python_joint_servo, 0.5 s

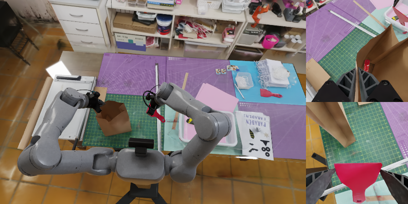R joints 68 -72 -61 -111 114 30 36, 357 -22 302, 8 35 -93, 95 -31 -4, 76. L joints 76 59 -67 -119 -102 15 -48, 339 260 353, 38 -43 -82, -75 -66 0, 4. Camera -150 -45 1337, 47 1 -88, 6 -100 2
right.servo_j([1.186, -1.252, -1.071, -1.942, 1.992, 0.529, 0.621])
right.gripper.move(0.076)
left.servo_j([1.321, 1.029, -1.172, -2.080, -1.777, 0.266, -0.844])
left.gripper.move(0.004)

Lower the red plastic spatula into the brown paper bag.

right.servo_j([1.239, -1.090, -0.897, -1.783, 1.935, 0.478, 0.885])
right.gripper.move(0.055)
left.gripper.move(0.000)
